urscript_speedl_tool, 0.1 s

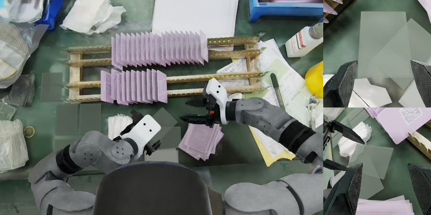R 66 623 115, -89 45 11, 34 49 80, 51. L -28 658 61, 42 82 40, 70 -1 -71, 62. Camera 696, 0 98 19, 100 0 0

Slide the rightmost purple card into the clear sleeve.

speedl(in_tool([-0.001, -0.010, 0.002, -0.04, 0.20, 0.24]), a=5) # right
rq_move(85) # right
speedl(in_tool([-0.013, -0.027, -0.026, -0.14, 0.08, 0.24]), a=5) # left
rq_move(96) # left
